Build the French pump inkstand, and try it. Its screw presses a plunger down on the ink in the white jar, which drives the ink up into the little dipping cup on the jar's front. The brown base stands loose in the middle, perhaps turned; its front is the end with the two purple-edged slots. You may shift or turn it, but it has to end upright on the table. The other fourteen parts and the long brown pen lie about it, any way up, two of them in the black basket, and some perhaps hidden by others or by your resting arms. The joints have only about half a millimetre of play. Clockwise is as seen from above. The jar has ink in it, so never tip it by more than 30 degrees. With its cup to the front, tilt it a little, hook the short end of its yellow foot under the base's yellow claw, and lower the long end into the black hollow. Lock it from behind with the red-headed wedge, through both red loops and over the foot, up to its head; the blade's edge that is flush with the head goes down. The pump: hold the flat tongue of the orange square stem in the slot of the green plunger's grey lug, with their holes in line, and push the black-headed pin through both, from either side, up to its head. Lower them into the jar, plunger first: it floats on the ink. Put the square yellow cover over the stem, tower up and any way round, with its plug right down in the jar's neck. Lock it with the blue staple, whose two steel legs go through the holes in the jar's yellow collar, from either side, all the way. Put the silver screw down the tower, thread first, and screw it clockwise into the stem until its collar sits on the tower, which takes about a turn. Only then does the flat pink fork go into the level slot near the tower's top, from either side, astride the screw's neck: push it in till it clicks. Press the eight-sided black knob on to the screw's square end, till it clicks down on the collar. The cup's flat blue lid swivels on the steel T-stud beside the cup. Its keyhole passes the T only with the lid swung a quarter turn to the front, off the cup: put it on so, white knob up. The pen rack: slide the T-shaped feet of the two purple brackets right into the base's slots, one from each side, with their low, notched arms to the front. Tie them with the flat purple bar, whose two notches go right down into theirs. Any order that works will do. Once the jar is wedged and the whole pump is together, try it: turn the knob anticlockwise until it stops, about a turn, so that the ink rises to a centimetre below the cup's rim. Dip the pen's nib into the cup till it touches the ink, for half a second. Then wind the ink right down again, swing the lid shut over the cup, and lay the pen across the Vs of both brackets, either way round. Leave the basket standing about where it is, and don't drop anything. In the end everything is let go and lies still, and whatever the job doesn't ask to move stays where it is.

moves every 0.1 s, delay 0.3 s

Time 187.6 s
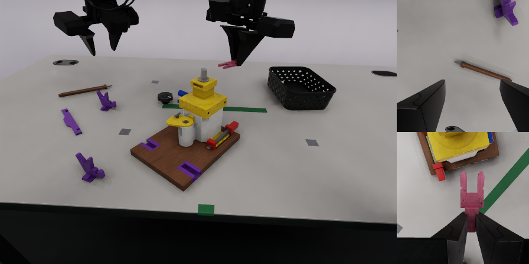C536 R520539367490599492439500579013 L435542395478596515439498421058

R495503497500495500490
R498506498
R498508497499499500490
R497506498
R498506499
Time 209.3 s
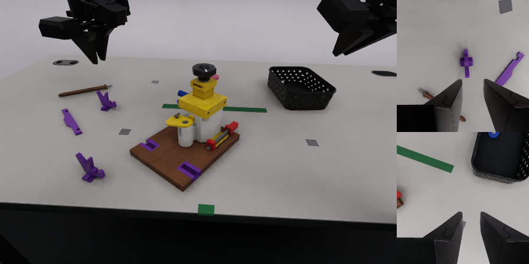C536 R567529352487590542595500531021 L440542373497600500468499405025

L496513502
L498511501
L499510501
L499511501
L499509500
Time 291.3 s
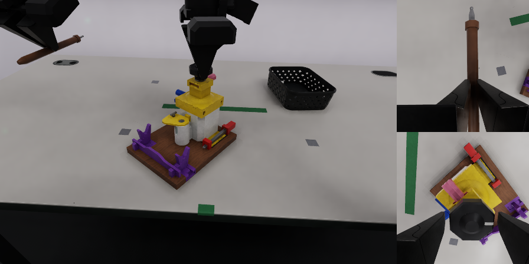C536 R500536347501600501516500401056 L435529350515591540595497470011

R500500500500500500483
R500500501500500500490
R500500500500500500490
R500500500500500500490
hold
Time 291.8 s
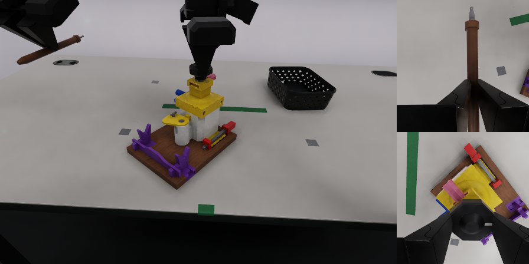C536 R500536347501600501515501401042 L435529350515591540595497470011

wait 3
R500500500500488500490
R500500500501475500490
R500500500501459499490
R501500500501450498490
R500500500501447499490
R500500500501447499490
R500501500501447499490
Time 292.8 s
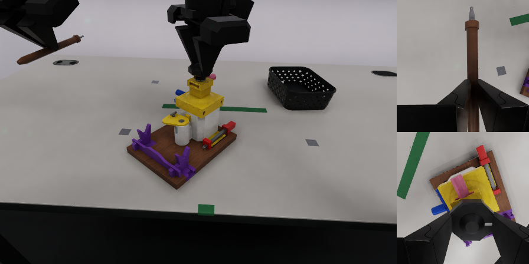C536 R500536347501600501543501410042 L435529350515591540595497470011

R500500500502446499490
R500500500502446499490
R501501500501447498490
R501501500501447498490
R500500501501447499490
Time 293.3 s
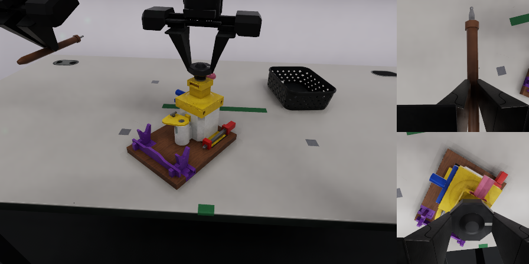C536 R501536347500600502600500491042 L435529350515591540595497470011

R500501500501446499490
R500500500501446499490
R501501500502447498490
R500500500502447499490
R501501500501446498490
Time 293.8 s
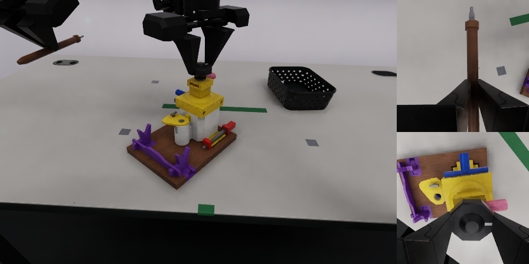C536 R502536348499600501567500574042 L435529350515591540595497470011

R500501500501447498490
R500500500501455499490
R501500500501464499490
R500501500501481499490
R500500500500493500490
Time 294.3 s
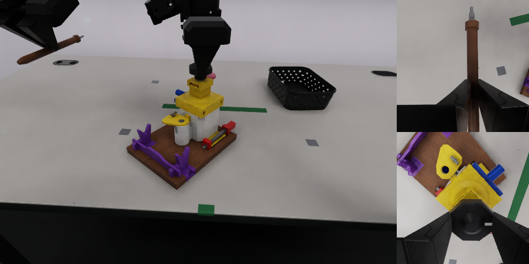C536 R502536348500600500482500598042 L435529350515591540595497470011

R500500500500500500516
R500500500500500500516
R501500500500500500512
hold
hold
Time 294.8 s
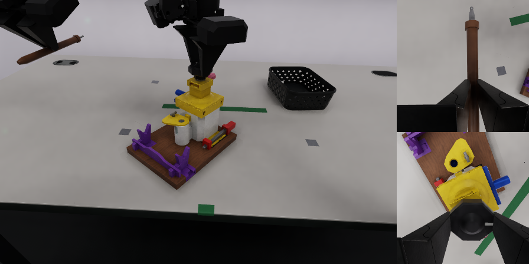C536 R501536349500600500458500591049 L435529350515591540595497470011

hold
hold
R500500500500513500500
R500500500499526500500
R500500501499542501500
R500500500499550501500
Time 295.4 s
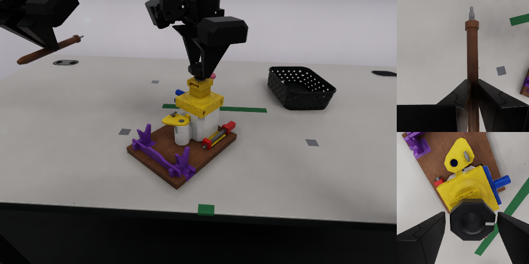C536 R502536349500600500460500592056 L435529350515591540595497470011

R500500500499553501500
R500500500499554501500
R500500500499554501500
R500500500499553502500
R500500500499545501500
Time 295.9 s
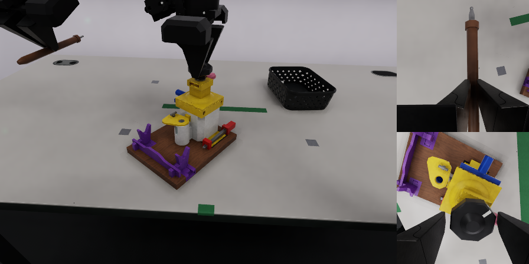C536 R502536348500600501535500594056 L435529350515591540595497470011

R500501500499537501500
R500500501499519501500
R501501500499506500500
R500500500500499500475
R500500500500500500475
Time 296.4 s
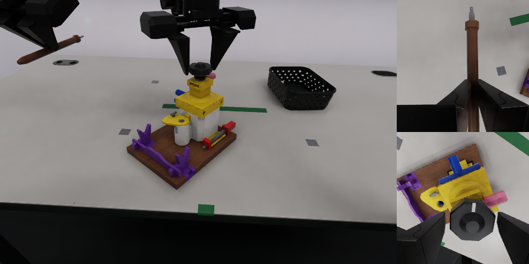C536 R502536347500600501590500543056 L435529350515591540595497470011

R500500500500500500484
R500500500500500500490
R500500500500500500490
R500500500500500500490
R500500499500487500490
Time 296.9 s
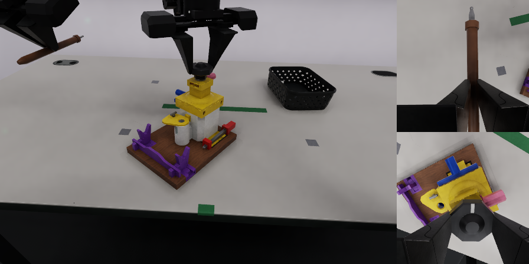C536 R502536347500600501591500541042 L435529350515591540595497470011

R500500500501475499490
R500500500501459499490
R500500500501451499490
R500500499501446499490
R500500500502446499490
R500500500502447499490
R500500500501447498490
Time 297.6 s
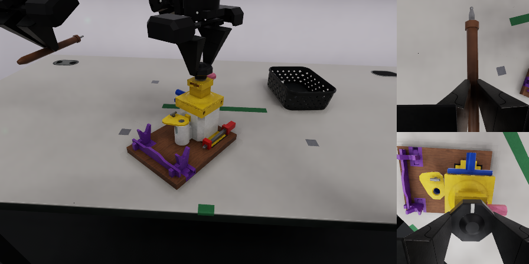C536 R502536348500600501553500585042 L435529350515591540595497470011

R501501500501446498490
R500500500501447499490
R500500500501446499490
R500500500502447499490
R500500500502447499490
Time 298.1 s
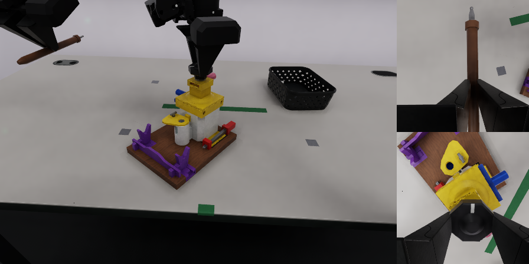C536 R501536349500600500463500593042 L435529350515591540595497470011

R501500500502447498490
R501500500501447498490
R500501500501446498490
R500500500501447499490
R500500501501447499490
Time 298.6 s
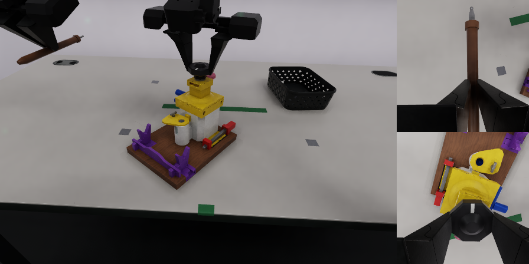C536 R500536349500600500404500527042 L435529350515591540595497470011

R501501500501456499490
R500500500501463499490
R500501500501481499490
R500500500500493500490
hold
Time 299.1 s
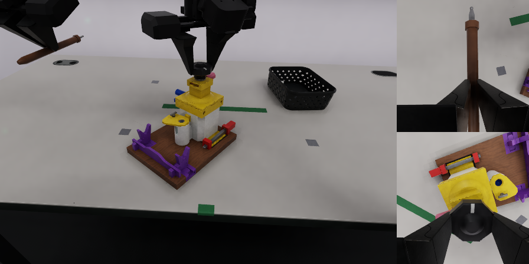C536 R500536348501600500417501445042 L435529350515591540595497470011

hold
hold
hold
R500500500500500500514
R500500500500499500510
R500500500500500500507
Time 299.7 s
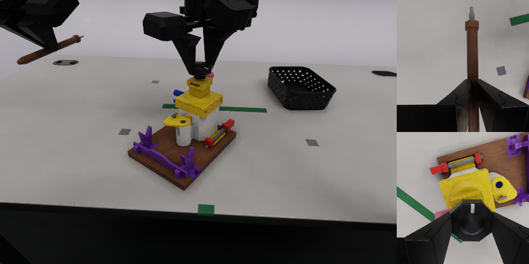C536 R500536348501600500423501436042 L435529350515591540595497470011

hold
hold
hold
hold
hold
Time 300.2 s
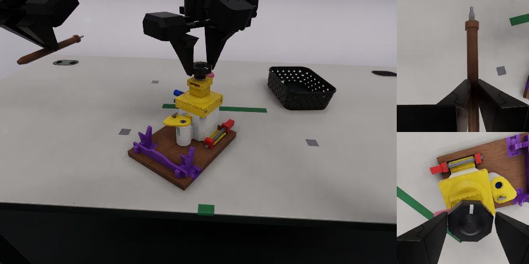C536 R500536348501600500424501435051 L435529350515591540595497470011

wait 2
R502488500 L511500497493496498491
R503475500 L522501493486493496491
R509479500501507502506 L528502490483491495491
R514489501501514503506 L527503490483491496491
R518499502500519505500 L528502490483491496491
R520500502500520505500 L528501491482490495491
R522501500500520505500 L528502490482491495491
R521501501501520506500 L528502491482491495491
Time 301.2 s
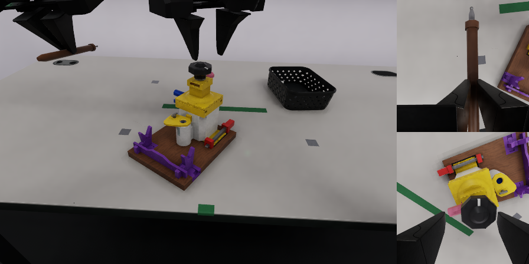C536 R504529349498600501416500445056 L446529346516597520598487484010

R522501501501519506500 L528502490482491495491
R521501502500519506500 L528501491483491495491
R521501502500520505500 L528501490483491496491
R521500502500520505500 L528501490482491496491
R521500501501520505500 L528501490482491496491
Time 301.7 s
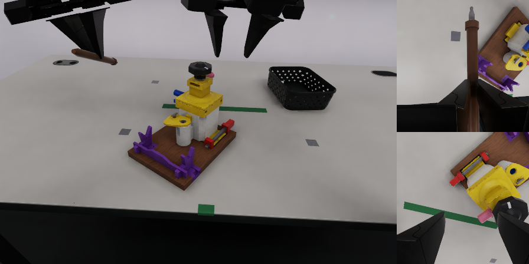C536 R515529350490599505403492477056 L459529342522597493598479506011

R521500501501520506500 L528501490482491495491
R521501502501520506500 L528500490482491495491
R521501502500520505500 L528500490482491495491
R522501501500519505500 L528500490482491495491
R521501501501520506500 L528500491482491495491
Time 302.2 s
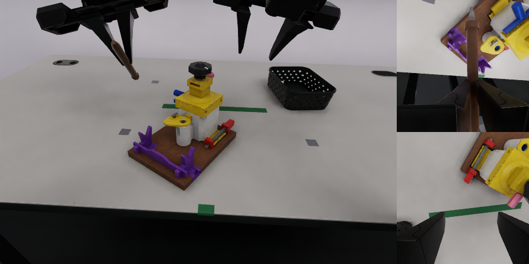C536 R526528351484598512402483511056 L473529338531590469593478528011

R521501502501520506500 L528500491483491496491
R521500502501520506500 L529500491483491496491
R521500502500519505500 L528500491482491495491
R522500502500520505500 L527501491482492495491
R522500502501520506500 L519509496487494497491
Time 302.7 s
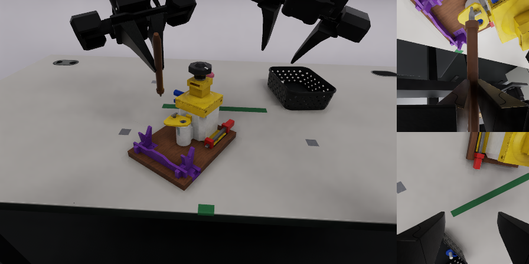C536 R537528351481596520414474543056 L487530334544575450585483549011

R522500502501520506500 L513517500491496498491
R521501502501520506500 L506513501496498499491
R521500501501520505500 L502504500
R522501501500520505500
R522500502500519506500
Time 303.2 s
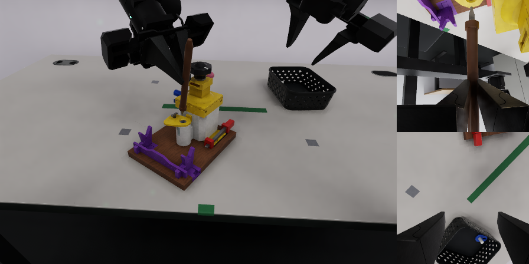C536 R549528352480594529436466569056 L497534332553560440578492562011

R520500502501518506500
R516500501501515504500
R513500501501512503500
R508500500500507502500
R506500500500506502500
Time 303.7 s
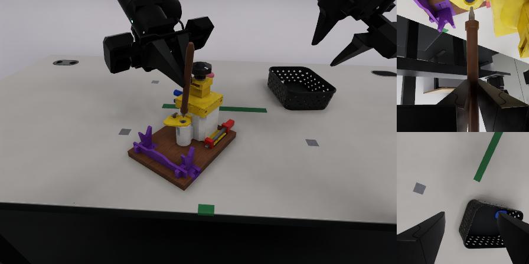C536 R559528353483592536465460585056 L497534332554560440578492562011

R506500501500506502500
R507500500500506502500
R507501500500506501500
R506500500500505501500
R506501501500506501500
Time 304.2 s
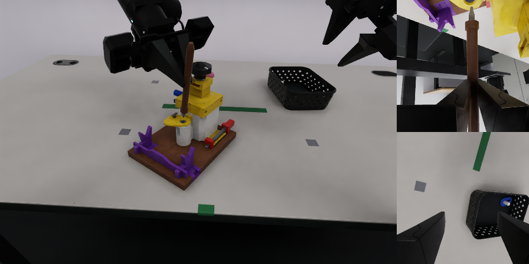C536 R564528353485591539478458588056 L497534332554560440578492562011

R505500501501505502500
R503500500499513506500
R501500499496521510500
R499500500494533516500
R499500500494539520500
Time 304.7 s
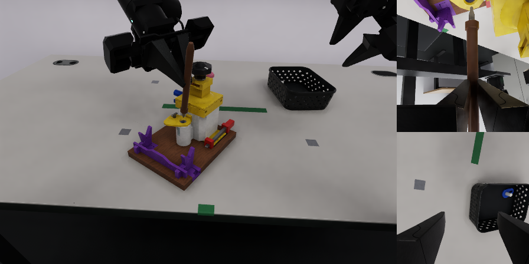C536 R567528353486590541489457590056 L497534332554560440578492562011

R500500500493543521500
R500500500493543521500
R500500500493542521500
R500500500493543521500
R500500500494537518500
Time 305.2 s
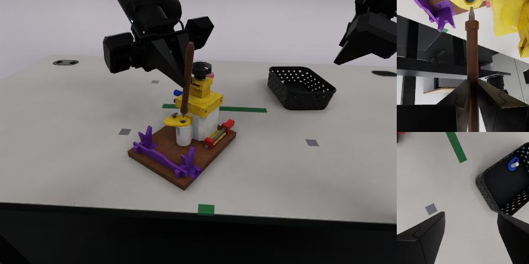C536 R567528352486590542554471579056 L497534332554560440578492562011

R499500500495529515500
R500500500497515507500
R500500500499505502500
hold
hold
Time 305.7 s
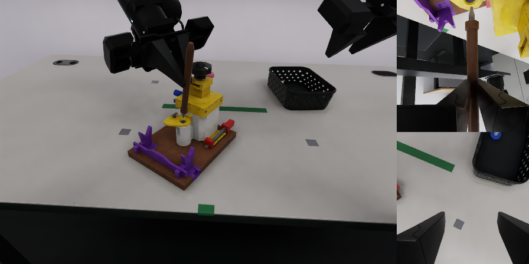C536 R567529352487590542595499532056 L497534332554560440578492562011

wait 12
L500502500500499500491
L501503500500498500491
L501504500
L500506502
L499507502
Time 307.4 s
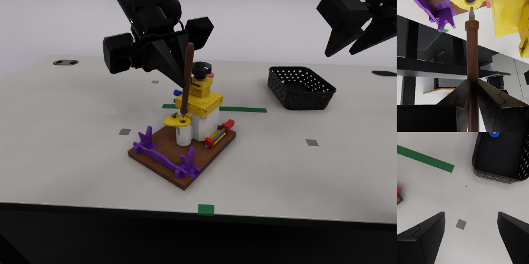C536 R566529352487590542595500531056 L497535332554560441578492562011

L499507501
L499506501
L499505501
L499504501
L499505501
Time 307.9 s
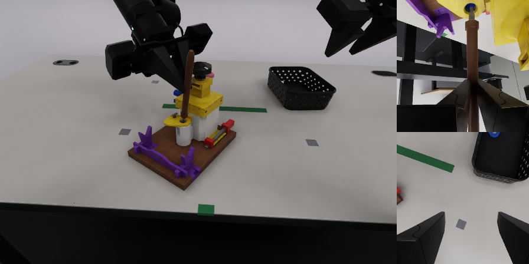C536 R566529352486590542595500531056 L497537333555560441577492563011

L500504501
L500502500
hold
hold
hold
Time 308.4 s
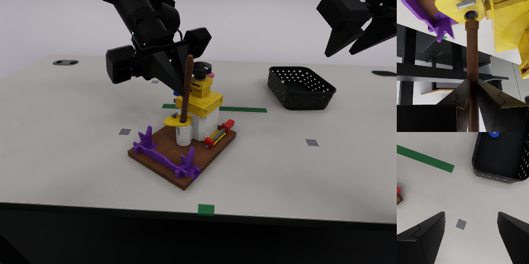C536 R566529352486590542595500531056 L497539333555559441577492564010

hold
hold
hold
hold
hold
hold
hold
L500501500
L500502500
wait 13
R491500499500492498500 L500491498
R482500498499484496500 L501482495
R477499498499480495500 L490485498505497504491
R478500498499480495500 L479491502511495508491
R478500498499480495500 L471498506514493511491
R478500498499480494500 L469500508515493512491
R478499498499481494500 L468501507514492511491
R479500498499481494500 L468501507515493512491
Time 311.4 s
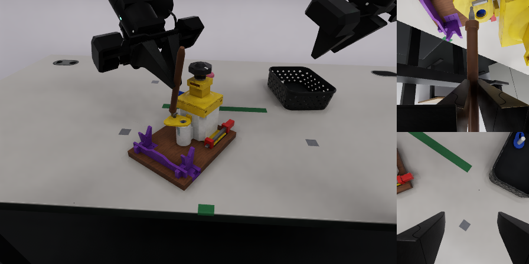C536 R558529351482591536583494555056 L491535333552569449575492566011

R479500498499480495500 L468501507515493512491
R478500498499480495500 L468501507515493512491
R478499498500480494500 L467501507515492512491
R478500498500480494500 L467501507515492512491
R479499499499480495500 L468500507515493512491
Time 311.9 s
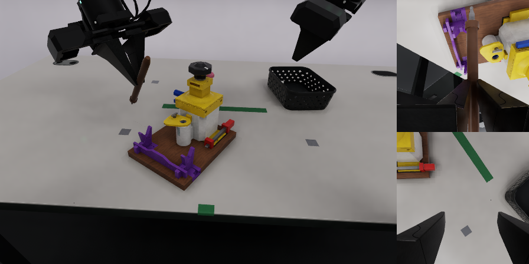C536 R547529351480594528559489580056 L475536336539588474569490571011

R479500498499480495500 L467501507515493512491
R479499498499481494500 L467500507515493512491
R478500497499480494500 L467500507515493512491
R479500498499480494500 L467500507515493512491
R479499498500480495500 L468500506515493512491
